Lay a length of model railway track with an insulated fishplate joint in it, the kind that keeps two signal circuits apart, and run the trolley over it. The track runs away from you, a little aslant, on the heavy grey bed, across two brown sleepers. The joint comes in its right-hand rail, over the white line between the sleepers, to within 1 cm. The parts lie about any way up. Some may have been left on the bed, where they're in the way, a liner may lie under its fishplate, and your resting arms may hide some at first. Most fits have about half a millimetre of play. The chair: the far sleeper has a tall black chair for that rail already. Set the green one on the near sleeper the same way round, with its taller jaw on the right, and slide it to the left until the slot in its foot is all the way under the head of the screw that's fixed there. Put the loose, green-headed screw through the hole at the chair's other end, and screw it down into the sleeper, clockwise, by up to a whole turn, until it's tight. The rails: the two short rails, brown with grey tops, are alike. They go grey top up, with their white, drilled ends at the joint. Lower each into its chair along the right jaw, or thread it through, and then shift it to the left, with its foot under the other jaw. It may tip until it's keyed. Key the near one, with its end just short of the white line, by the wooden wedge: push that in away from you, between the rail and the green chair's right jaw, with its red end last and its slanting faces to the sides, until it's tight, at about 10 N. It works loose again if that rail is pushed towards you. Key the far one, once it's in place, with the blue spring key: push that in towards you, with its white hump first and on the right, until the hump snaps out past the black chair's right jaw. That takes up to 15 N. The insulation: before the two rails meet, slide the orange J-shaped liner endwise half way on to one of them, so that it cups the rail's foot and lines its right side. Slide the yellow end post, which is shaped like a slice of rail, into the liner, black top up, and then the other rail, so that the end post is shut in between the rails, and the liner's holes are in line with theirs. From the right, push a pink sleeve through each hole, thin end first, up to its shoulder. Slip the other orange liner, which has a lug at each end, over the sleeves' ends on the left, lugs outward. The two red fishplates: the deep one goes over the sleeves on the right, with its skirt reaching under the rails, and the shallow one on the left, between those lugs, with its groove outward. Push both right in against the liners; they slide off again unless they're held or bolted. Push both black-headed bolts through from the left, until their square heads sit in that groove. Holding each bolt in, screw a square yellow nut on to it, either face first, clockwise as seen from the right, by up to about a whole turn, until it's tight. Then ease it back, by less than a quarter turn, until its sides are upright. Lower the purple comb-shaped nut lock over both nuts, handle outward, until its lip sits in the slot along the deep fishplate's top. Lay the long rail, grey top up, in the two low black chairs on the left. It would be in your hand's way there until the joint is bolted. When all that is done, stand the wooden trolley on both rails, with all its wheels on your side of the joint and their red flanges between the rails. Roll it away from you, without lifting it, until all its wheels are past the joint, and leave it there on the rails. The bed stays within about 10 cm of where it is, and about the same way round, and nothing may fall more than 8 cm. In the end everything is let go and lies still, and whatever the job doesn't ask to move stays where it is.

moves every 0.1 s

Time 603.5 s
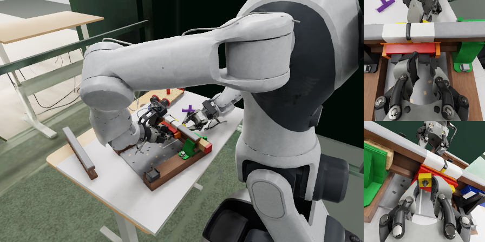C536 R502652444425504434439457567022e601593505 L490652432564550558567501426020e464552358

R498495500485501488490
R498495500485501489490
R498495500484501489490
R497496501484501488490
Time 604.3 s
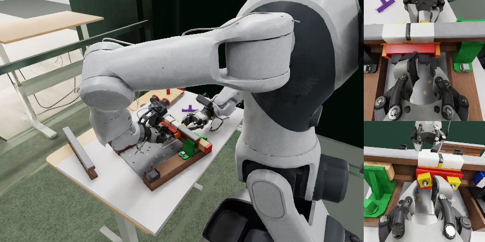C536 R502652443425503434434490574025e601594505 L490652432564550558567501426020e464552358

R497496501
R497496501
R497496501
R497496501
R497496501
R497496501
R497497500
R497497500
R498497500
R498497500
R498497500
R498497500
R498497500
R498497500
R498497500
R498497500
R498498500
R498498500
R499498500505500505490
R499499500511500511490
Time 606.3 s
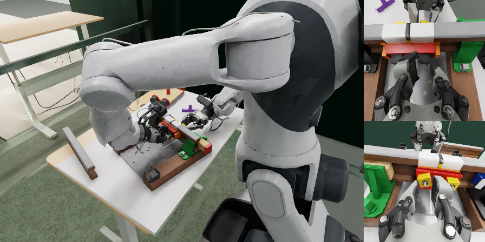C536 R502652443425503434435483574024e601593505 L490652432564550558567501426020e464552358

R499500500514500513490
R499500500514499512490
R500501500514499511490
R500502500514500511490
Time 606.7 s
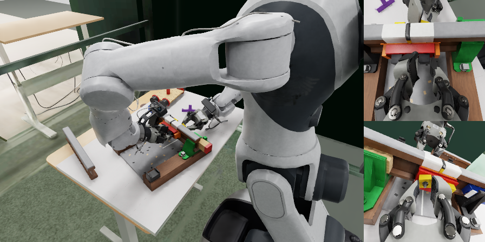C536 R502651443425502434440457567022e601593506 L490652432564550558567501426020e464552358

R500502500514500512490
R500502500514499512490
R500502500514499511490
R500502500514500511490
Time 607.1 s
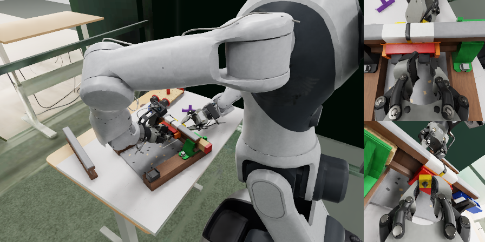C536 R502651444425502434449435556022e600593506 L490652432564550558567501426020e464552358

R500502500514500511490
R501503500514500512490
R501503500515500512490
R501503500515499511490e494496503
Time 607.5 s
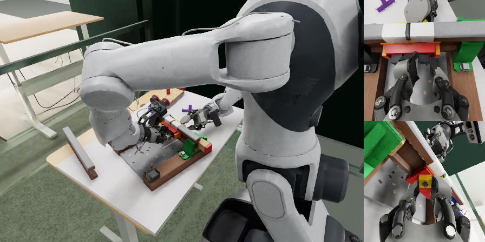C536 R502651444424502435462417541022e599592506 L490652432564551558567501426020e464552358

R501503500514499511490e493496504
R501503500514500511490
R501503500514500511490
R501503500514500512490
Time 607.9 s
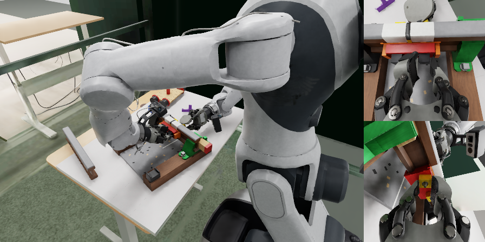C536 R502651444425502434478405522022e598591507 L490652432564551558567501426020e464552358

R501503500514500512490
R501504500514500511490
R501504500514500511490
R502504500514500511490
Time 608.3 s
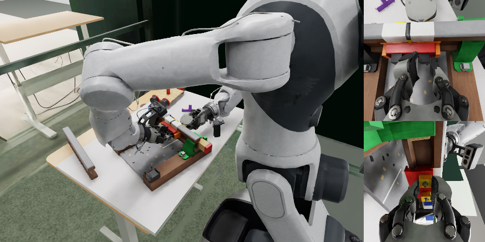C536 R501651444425502434495400502022e597591508 L489652432564551558567501426020e464552358

R502504500508500506490
R502504500e504503497
R501504500e504504497
R502504500
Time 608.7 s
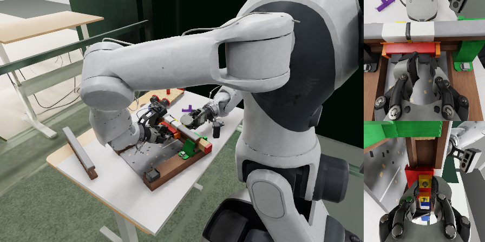C536 R501651444425502434498400498022e598591507 L489652432564551558567501426020e464552358

R502504500
R502504500
R502504500
R502504500
R502504500
R502504500
R502504500
R502504500
R502504500
R502504500501501500514
R502504500501501500510
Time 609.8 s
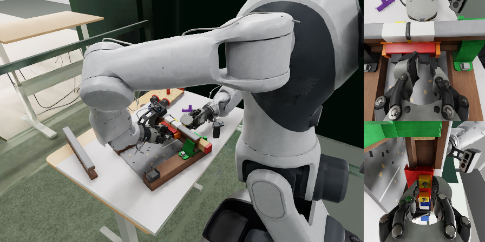C536 R501650444425502434499400498027e598591507 L489652432564551558567501426020e464552358

R502504500500501500508
R503508502
R503508502
R503508502
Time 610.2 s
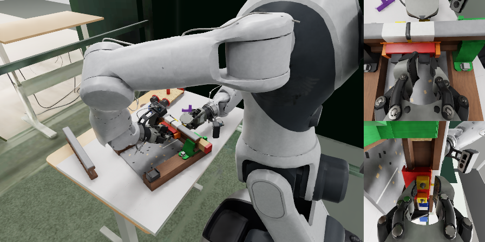C536 R501650444425501434500400498031e598591507 L489652432564551558567501426020e464552358

R503508502
R503508502
R503508502
R503508502
R503506501
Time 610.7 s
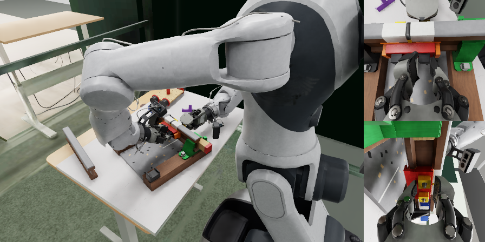C536 R501651444424501435500400498031e598592507 L489652432564551558567501426020e464552358

R502504501
R502504501
R502504501
R502504500
R502503500
R502503500
R502503500
R502503500
R502503500
R502503501
R502503500
R501502501
R501502501
R501502501
R501502501
R501502501
hold
L500500500500500500514
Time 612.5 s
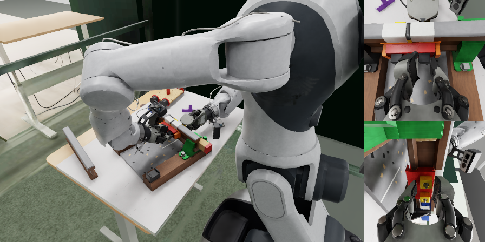C536 R502651444424502434499400498031e598592507 L490652432564550558567501426021e464552358

L500500499500500500510
L500501499500500501507
L500503497
L499503497
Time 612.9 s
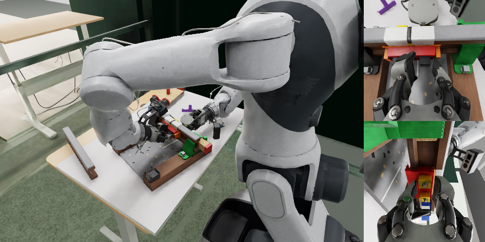C536 R502652444424502435499400498031e598592507 L490651433564550559567502426029e464552358

L498503497
L498503497
L499504496
L499504496
L499503497
L499503497
L499503497
L499503497
L499503497
L500503498
L500502498
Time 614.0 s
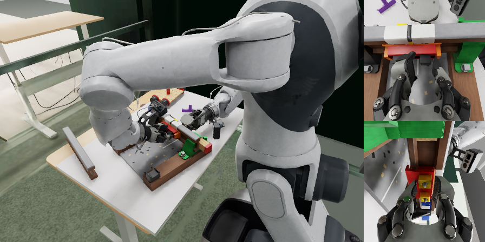C536 R502652444424502435499400498031e598592507 L490652432563550559567502426029e464552358

L500501498
L500501498
L501501498
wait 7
R505500505 L495496496
R510500509 L490493492
R516499516499501498500 L483487487499498500500
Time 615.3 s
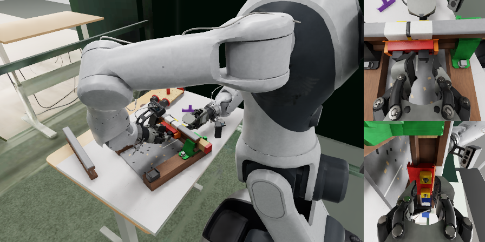C536 R504652447424503435499400498031e600590508 L487650430563551558567501426029e464550355

R519499521499502497500 L479484484498496500500
R514500521497505492500 L479485486497489500500
R506501517494509487500e521492505 L482487489495483500500
R502500514492510487500e519493504 L485487489494482500500
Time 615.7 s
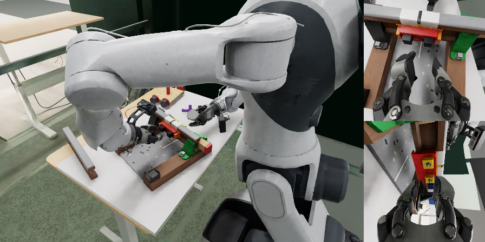C536 R509653455419510442484401505031e607586511 L479645424552555565580496439029e464543345

R501499516492510487500 L485486491494482500500
R501500516493510486500 L485486491494482500500
R500498516493510487500 L485487490494482500500
R499497516493510487500 L485487490494482500500
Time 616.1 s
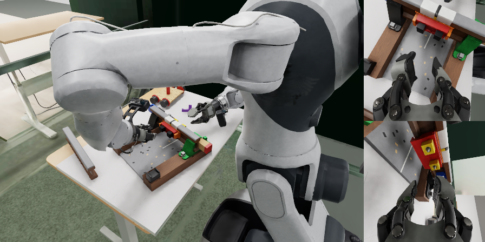C536 R510654461415522453465408519031e613583513 L473641419533563571593492464029e466536332

R499498517493510487500 L485487490494482500500
R498497517493510487500 L485486491495482500500
R498497517494510487500 L485486491495482500500
R497496517494510487500 L485487490494482500500
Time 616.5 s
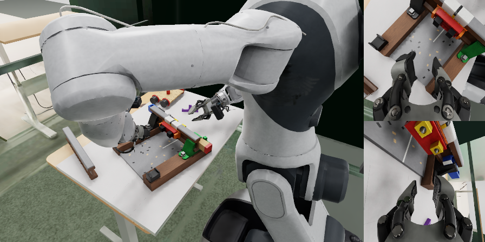C536 R511655467415537463450420534031e616578515 L466637415513570570599490491029e471532321

R497497517493510487500 L485486491494482501500
R497496517493510488500 L485486491494482501500
R497497517494510488500 L486486491495483500500
R497497517494510488500 L486487491495483500500
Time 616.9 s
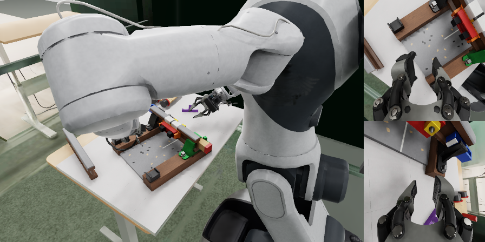C536 R511656473419551471441436550031e618575517 L459632410494577564598491519029e477530312

R497496517493510487500 L485487491494482500500
R497496517493510487500 L486486491494482500500
R496496517494510488500 L485485492495482501500
R496496517494509488500 L485486493495483501500
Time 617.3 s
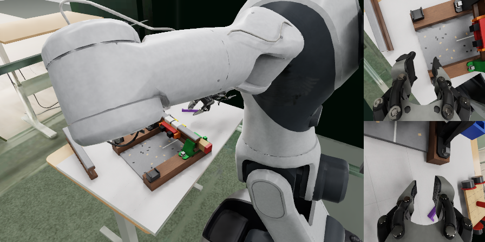C536 R512657480428565476438456565031e618572518 L453628405478583552589495546029e480530308

R496496517494509488500 L485486492495483500500
R495496518494510488500 L485486492495483500500
R495496517494510487500 L485486492494483501500
R495496516494510487500 L492491498497491501500
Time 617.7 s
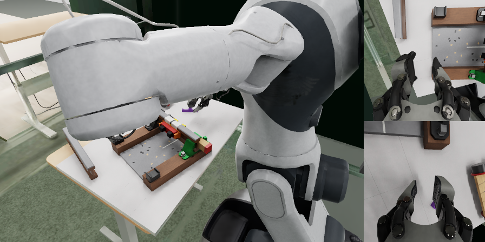C536 R513658486440577479441476577031e616571519 L447624400467586538575500567029e480529309

R494496516493510488500 L498495503
R494497516493510488500 L499498502
R494497517494510488500 L499498501
R494497515494510488500 L499498501
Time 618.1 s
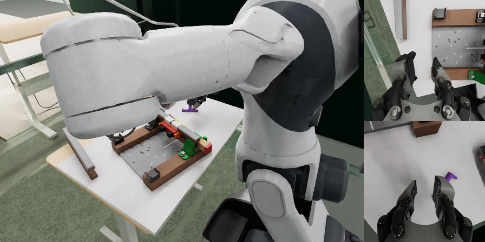C536 R513658493454586478451496587031e612571520 L447623401466586538574500567029e480528309

R494497515494510488500 L499499501
R494497515493510488500
R494497516493510487500
R494497516494510487500
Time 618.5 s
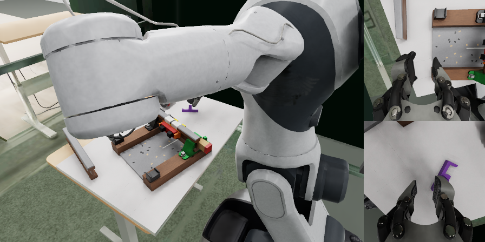C536 R514659499470592475466515593031e605572520 L447623401466586538574500567029e480528309

R492497515494510488500 L499499502
R493498515493510488500 L500499501
R494498516493510487500e474498500
R493497510497506493500e483497500
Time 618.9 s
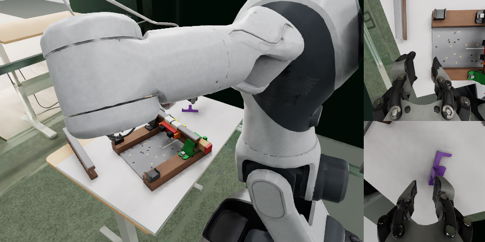C536 R514659505484594469483529594031e597573520 L447623401466586538574500567029e480528309

R493497509498504495500
R497499507496506492500
R495498509496507492500
R494497504497503497500
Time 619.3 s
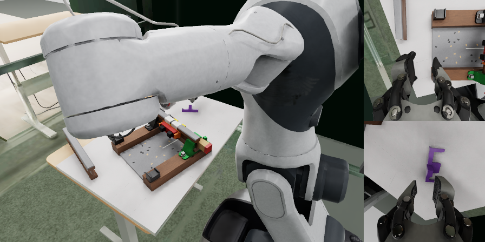C536 R514660508492593465493534594031e591573519 L447623401466586538574500567029e480528309

R494497504498503498500
R496498505497504495500
R495497506497505494500
R494497506497505495500e482494499
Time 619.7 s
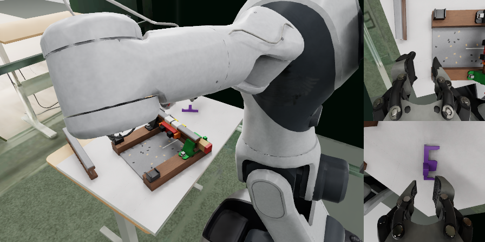C536 R514660510497592461502539592031e587573518 L447623401466586538574500567029e480528309

R494497504498504497500e485492500
R496498504
R496498500
R496498499
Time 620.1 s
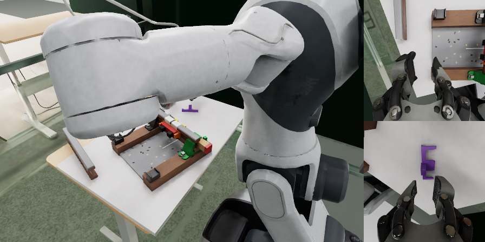C536 R514660512499592461505539592031e585571518 L447623401466586538574500567029e480528309

R496498499
R496498499
R496498499
R496498499
R497498499
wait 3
R499506496499499500500
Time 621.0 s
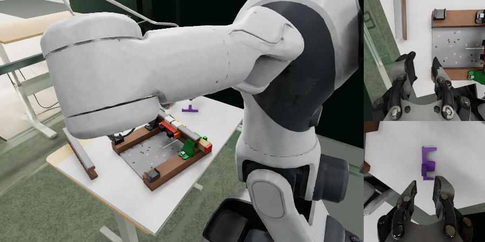C536 R513659511498592461505539592031e584571518 L447623401466586538574500567029e480528309

R499512493
R501514492
R502513493
R502508496
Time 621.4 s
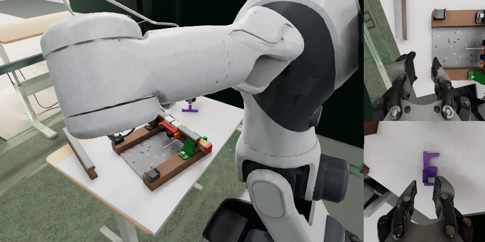C536 R512663509498592460504540592031e582573517 L447623401466586538574500567029e480528309

R502507497e496497500
R502507497e496497500
R501506499
R500506498
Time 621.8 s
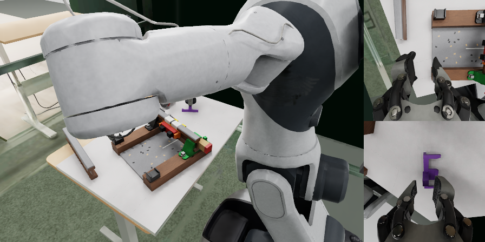C536 R512666508498592460504540592031e581573517 L447623401466586538574500567029e480528309

R501507497
R502507497
R502504499
R502502500
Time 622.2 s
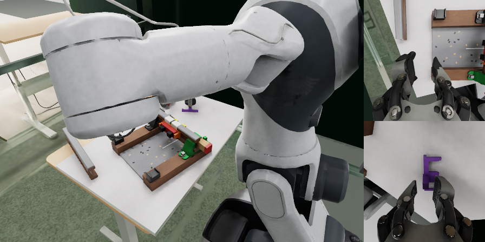C536 R512667507498592460504540592031e581573516 L447623401466586538574500567029e480528309

R502502500500499500469
R502502500500499500469
R502502500500500499482
R502502500500500499490
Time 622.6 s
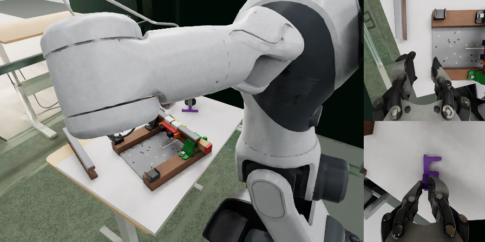C536 R512667507498592460504540591011e581573516 L447623401466586538574500567029e480528309

R502502500500500499490
R502502500500500500490
R502502500
R502502500
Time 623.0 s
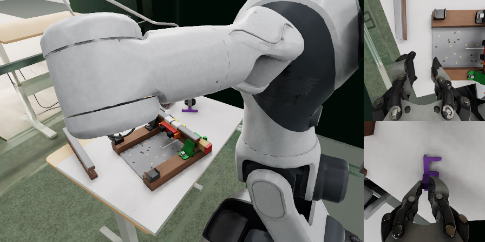C536 R512667507498591460503540591011e581573516 L447623401466586538574500567029e480528309

R503502501
R503502501
R503502501
R503502501
R503502501
R503502500
R503502500
R502502500
R502502500
R502502500
R502502500
R502502500
R502502500
R502489499
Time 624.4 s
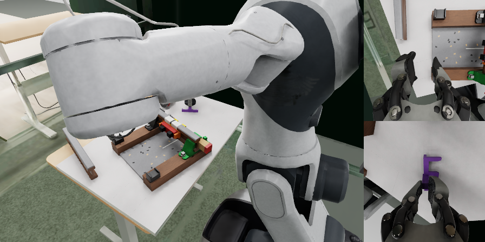C536 R512667507498592460504540591011e582573517 L447623401466586538574500567029e480528309

R501476497
R495469487493504504490
R490470479487509508490
R494476477486510507490
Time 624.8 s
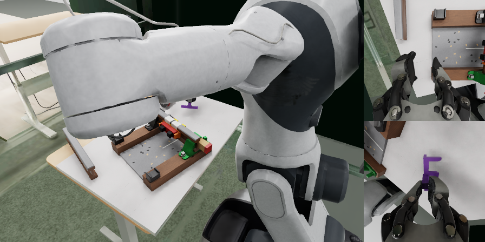C536 R511656500490586450508551586011e588571519 L447623401466586538574500567029e480528309

R495478474486510507490
R494477473486510508490
R495477473485509507490
R496479473485509507490e519498503
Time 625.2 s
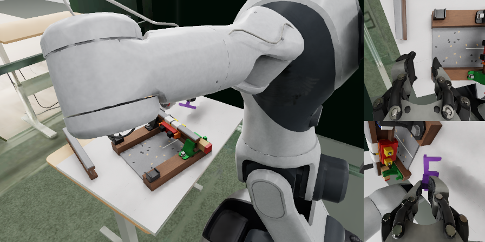C536 R508647489473571435513569571011e597572520 L447623401466586538574500567029e480528309

R495480473486510507490e519498502
R497483472486509506490
R496485471486509507490
R495488472486509507490
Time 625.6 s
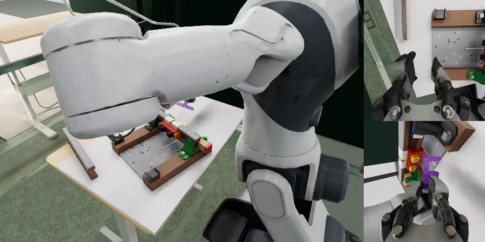C536 R506641478457553427514584553011e604573520 L447623401466586538574500567029e480528309

R497491474485509507490
R496494474485510507490
R496496474485510506490
R496496472485509506490
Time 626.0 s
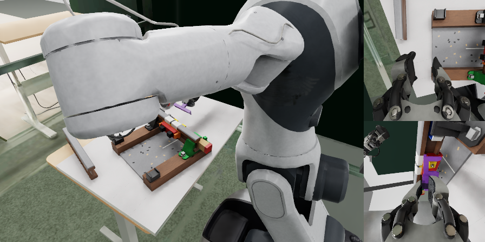C536 R504638468441532426511594533011e608578517 L447623401466586538574500567029e480528309

R495497471485509507490
R496498472486508506490
R497499476488507505490
R496498481490506504490
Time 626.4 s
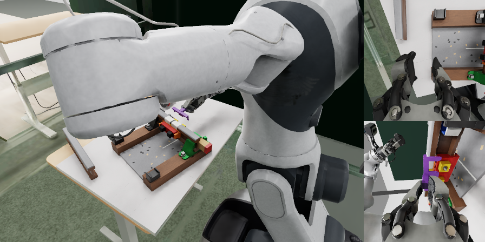C536 R503638458431514429505599514011e609584513 L447623401466586538574500567029e480528309

R497498489494503502490
R496497491496502502490
R495497492495503503490
R497497491495503503490
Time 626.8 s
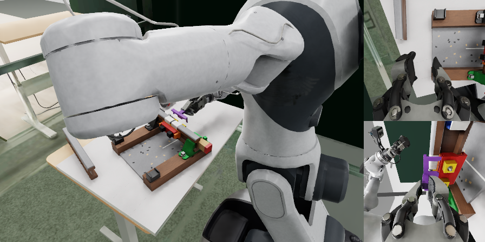C536 R502638454428507431503600508011e609587511 L447623401466586538574500567029e480528309

R497498492495503502490
R497497492496503502490
R496498493496503502490
R497497492496502502490
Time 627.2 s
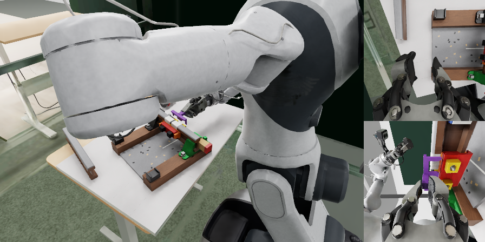C536 R501638452425502434500600502011e609589509 L447623401466586538574500567029e480528309

R497497495497502502490
R497497499
R497498501
R497497500
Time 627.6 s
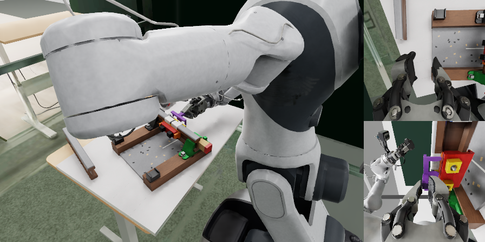C536 R501638451424500435500600501011e609590508 L447623401466586538574500567029e480528309

R497497500
R498497500
R498497500
R498497500
R498496500
R498496500
R498498501
R498498501
R498498501
R498498501
R498498501
R498498501
R498500500502499503490
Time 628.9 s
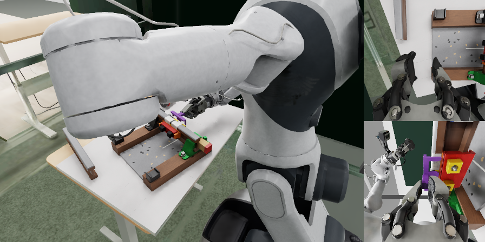C536 R501638451424500435499600501011e609590508 L447623401466586538574500567029e480528309

R498502500504499505490
R498503500503500504490
R498502501
hold
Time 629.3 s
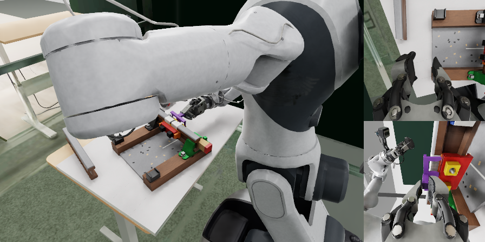C536 R501639451425499434494600504011e608591507 L447623401466586538574500567029e480528309

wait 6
R500501500
R500502500
R500504499
R500504499
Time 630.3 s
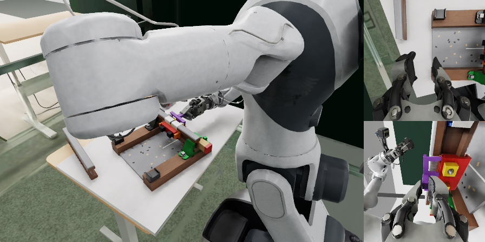C536 R500640451424498435494600504011e608592507 L447623401466586538574500567029e480528309

R501504499
R501504499
R501505499
R501505499
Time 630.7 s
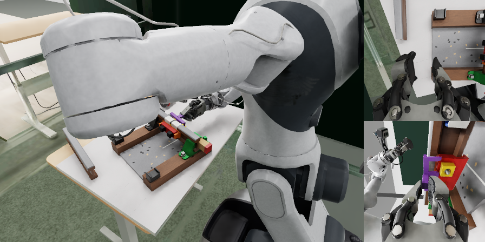C536 R500641451424498435494600504011e607592506 L447623401466586538574500567029e480528309

R501505499
R501505499
R501505499
R501503499e503504495
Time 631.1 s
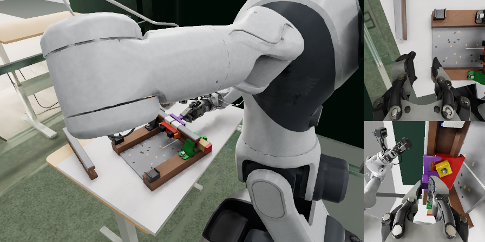C536 R501643451425498434494600504011e607593505 L447623401466586538574500567029e480528309

R501501499e504504496
hold
hold
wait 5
R500503500
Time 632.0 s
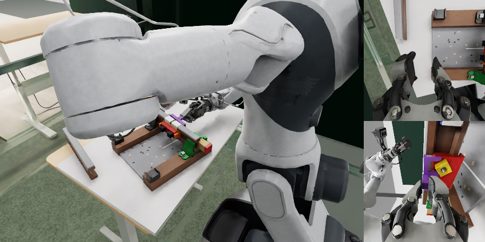C536 R501643451425498434494600504011e607594504 L447623401466586538574500567029e480528309

R499506500
R499506500
R500508500
R501510501
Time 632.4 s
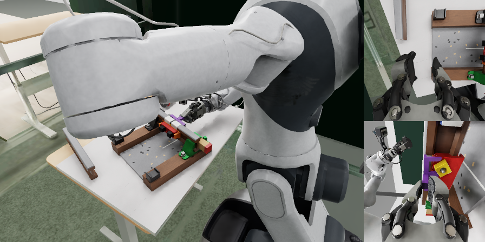C536 R500643451425496434492600504011e607595503 L447623401466586538574500567029e480528309

R501511501
R501510500e501505494
R501510500e502504495
R501510500
